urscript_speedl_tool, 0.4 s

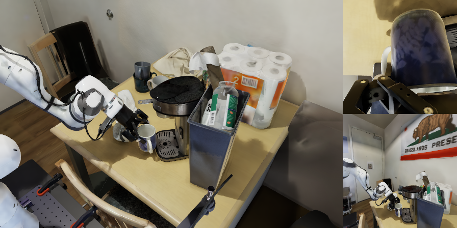R -94 844 780, 72 66 -22, 32 -3 95, 79. Camera 936, 0 68 74, 100 0 0

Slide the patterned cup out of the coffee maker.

speedl(in_tool([0.073, -0.085, -0.061, 0.08, -0.05, 0.07]), a=5)
rq_move(145)
